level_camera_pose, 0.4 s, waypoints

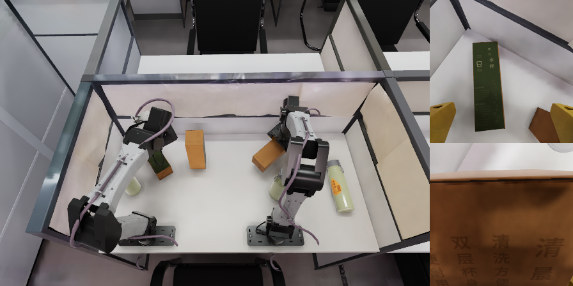R 253 911 534, 3 99 13, 64 8 -77, 66. L -234 793 491, -24 80 55, 87 -7 49, 93. Camera 992, -2 86 51, 100 2 0
R563728383503599513564508423066 L441698373476580555587493549093

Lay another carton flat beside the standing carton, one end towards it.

R537726377503600503517502401062 L431717380485597522583500557094
